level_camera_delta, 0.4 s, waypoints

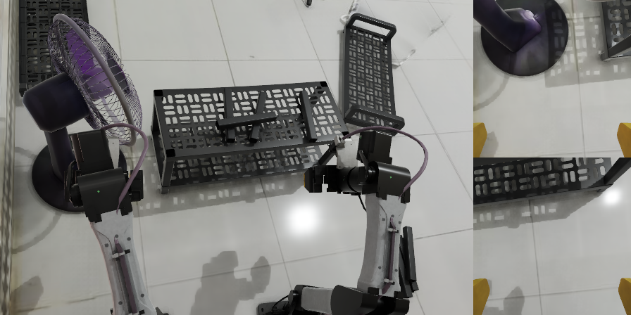R 427 798 446, -6 90 44, 99 0 13, 94. L -102 789 368, -8 88 46, 99 0 16, 94. Camera 1093, 20 84 50, 97 -23 0

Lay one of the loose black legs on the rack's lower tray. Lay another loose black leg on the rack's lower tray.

R499507510513501501458 L529502509511514496469
